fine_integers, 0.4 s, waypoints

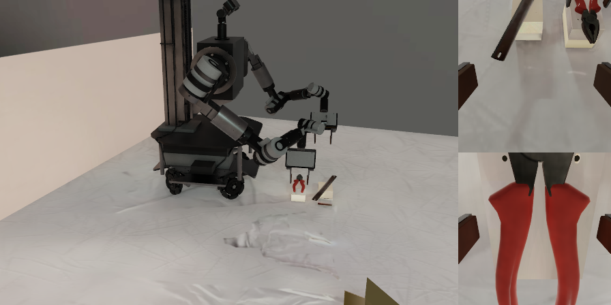R 469 -70 87, 0 0 -100, 100 0 0, 74. L 578 162 225, 1 -71 -70, -100 -1 0, 74. Base. Camera 480 -2044 947, -17 92 -34, 98 18 0
46884,-6962,8731,22184,22226,-34,7370,57757,16212,22536,17664,-17423,7374,7380,0,0,0

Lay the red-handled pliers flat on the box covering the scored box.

46752,-7453,13573,22153,22254,-79,7362,57757,16203,22541,17662,-17432,7359,7400,0,0,-4
